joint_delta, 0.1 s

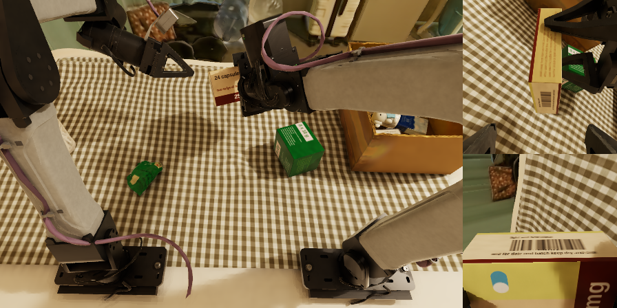R joints 33 88 50 -2 10 100, 371 -22 152, 73 27 -63, -60 -18 -78, 75. L joints 4 113 91 -73 61 57, 368 107 187, 1 -88 -48, -76 -32 57, 57. Camera -70 -3 548, 53 2 -85, 2 -100 -1

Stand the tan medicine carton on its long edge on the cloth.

R500502506519502497497 L496507514473522511499
